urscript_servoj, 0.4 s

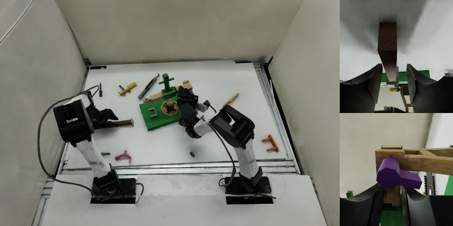R joints 45 120 55 66 55 88, 441 -22 169, 99 -16 2, 1 -3 -100, 24. L joints 21 115 73 -52 17 -75, 335 346 30, 5 -30 -95, 99 13 1, 39. Camera -191 23 964, 53 2 -85, -1 -100 -3
servoj([0.7891, 2.0865, 0.9576, 1.1447, 0.9525, 1.5389]) # right
rq_move(185) # right
servoj([0.3641, 2.0059, 1.2678, -0.9081, 0.2991, -1.3142]) # left
rq_move(141) # left

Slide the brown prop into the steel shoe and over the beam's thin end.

rq_move(255) # right
servoj([0.3461, 2.0203, 1.2481, -0.8909, 0.3090, -1.3165]) # left
rq_move(144) # left
